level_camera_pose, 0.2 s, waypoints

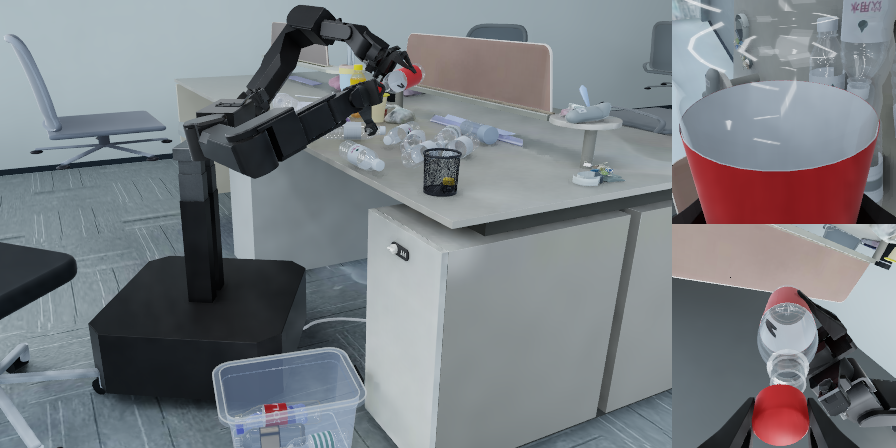R 115 231 1709, 55 -8 83, -78 31 54, 29. L 213 220 1860, 74 54 -40, -42 83 35, 58. Camera 1189, 0 34 94, 100 0 0
R529558677555492583422531554029 L553555715574554460458583535058

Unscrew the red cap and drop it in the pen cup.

R528557676555491583423532555018 L553555715574554460458583535047
